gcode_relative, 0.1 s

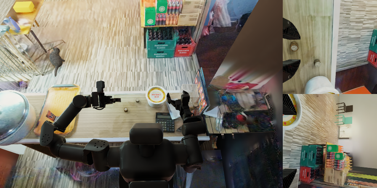R 474 -236 207, 95 13 -28, 13 -99 0, 105. L 442 199 165, 40 -42 -81, -13 -90 41, 43. Camera -173 21 1274, 51 -1 -86, -4 -100 -2

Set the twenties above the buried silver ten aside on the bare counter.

T2 G91 G1 X-12.5 Y-5.4 Z-15.8 A-6.0 B3.0 C-0.4 S41.3
